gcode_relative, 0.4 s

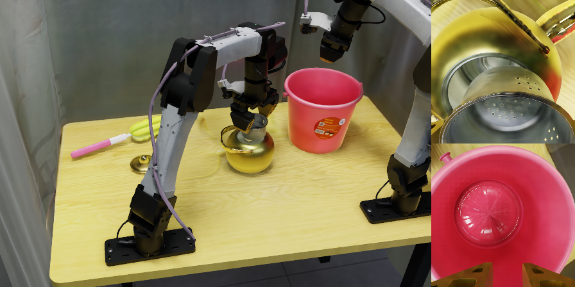R 301 -193 280, 35 14 -93, 82 -52 23, 17. L 257 4 127, 0 -1 -100, 61 -79 1, 72. Camera -731 306 852, 78 -16 -61, -20 -98 0

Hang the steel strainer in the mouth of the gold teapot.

T1 G91 G1 X0.0 Y0.0 Z0.0 A0.0 B0.0 C0.0 S18.1
T2 G91 G1 X-0.9 Y0.5 Z-13.6 A0.0 B-0.2 C0.2 S68.1
